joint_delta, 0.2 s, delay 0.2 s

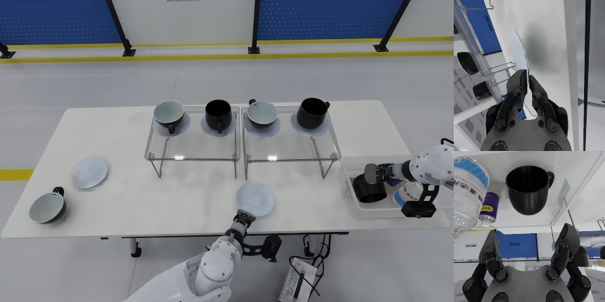R joints 32 -27 -55 -87 -156 -15 -34, 497 -441 145, 38 -2 -92, 4 100 0, 112. L joints 66 -67 -24 -99 136 -19 -39, 412 -22 58, 75 -39 -53, -47 24 -85, 4. Camera 157 31 780, 57 1 -82, -1 -100 -2

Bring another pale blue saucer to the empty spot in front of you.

R500500500500500500500501 L476430524554511485502496
